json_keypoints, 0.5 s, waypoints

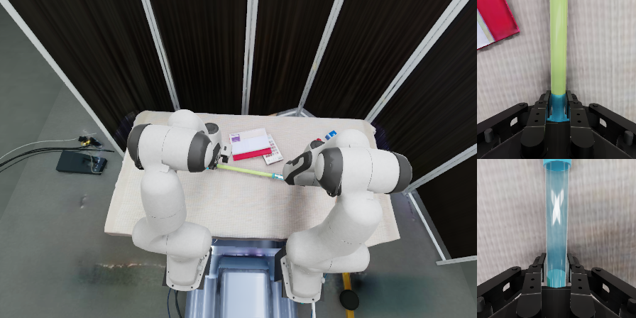R 391 -249 26, 0 0 -100, -99 11 0, 25. L 438 188 22, 0 0 -100, -99 11 0, 19. Camera -145 36 1195, 47 3 -88, 9 -100 2
{"right": {"points": [391.8, -249.1, 146.4, 413.8, -251.6, 26.3, 368.9, -246.7, 26.5]}, "left": {"points": [438.2, 187.6, 142.0, 419.1, 189.8, 22.0, 457.6, 185.6, 22.0]}}

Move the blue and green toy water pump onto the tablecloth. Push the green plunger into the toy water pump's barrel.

{"right": {"points": [364.9, -246.1, 153.3, 374.6, -247.3, 33.2, 354.8, -245.0, 33.3]}, "left": {"points": [400.3, 92.2, 149.8, 390.7, 93.2, 29.8, 410.6, 91.1, 29.8]}}
